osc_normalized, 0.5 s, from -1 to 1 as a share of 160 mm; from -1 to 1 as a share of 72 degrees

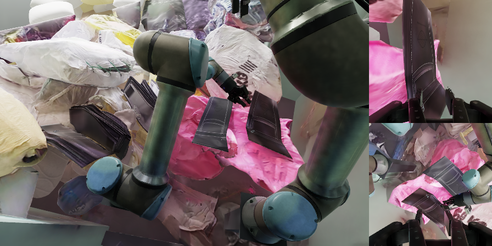R 490 -59 626, -16 -22 -96, 79 56 -25, 38. L 552 -208 146, -41 -80 -44, -15 -41 90, 40. Camera -89 -19 867, 52 14 -84, 21 -98 -3

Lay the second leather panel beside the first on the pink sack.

[0.000, 0.000, 0.000, 0.000, 0.000, 0.000, 0.12, 0.023, 0.043, 0.656, 0.000, 0.000, 0.000, 0.09]
